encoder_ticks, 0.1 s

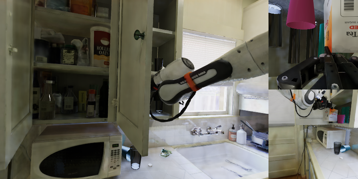R joints 13 -3 -11 -115 -10 178 8, 736 28 514, 91 2 -42, -3 100 -2, 2. Camera 99 504 551, 83 -56 -2, -55 -83 4
2191,2016,1921,741,1939,4077,2137,2

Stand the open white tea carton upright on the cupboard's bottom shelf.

2184,2127,1931,854,1999,4103,2107,0
